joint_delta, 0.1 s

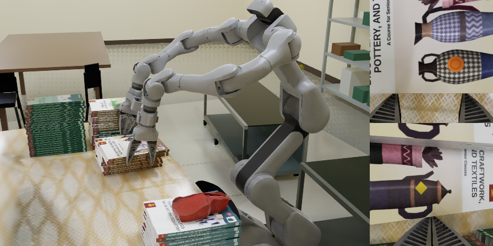R joints 8 -68 -78 -106 -2 -37 50, 576 -313 95, 34 5 -94, 94 -2 34, 0. L joints -19 23 86 -85 -3 59 -58, 577 27 98, 17 -10 -98, -98 -1 -17, 94. Camera 977 1686 893, -32 -88 -34, -94 34 0

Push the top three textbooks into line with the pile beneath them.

L500485500509500505501502
